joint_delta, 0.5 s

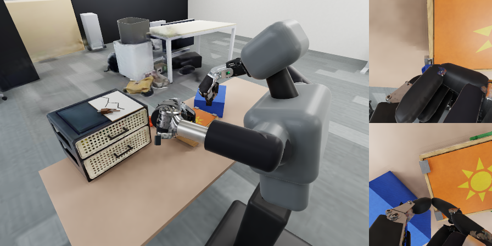R joints -103 -68 92 -86 2 -29 34, 394 -202 143, 0 0 -100, 26 97 0, 0, tips 24 39 154, 9 47 146, -2 34 79, -16 33 80, -26 24 71. L joints -102 32 -89 -69 12 -34 -38, 355 16 105, -30 0 -95, -3 -100 1, 13, tips -24 32 158, -10 53 146, 2 34 81, 17 33 81, 27 23 72. Camera -56 613 679, 49 -64 -59, -80 -61 0

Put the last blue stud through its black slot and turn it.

R500500500500500500500499t500499500i500499500 L498460476586588438458487t500500500i500500500m500500500
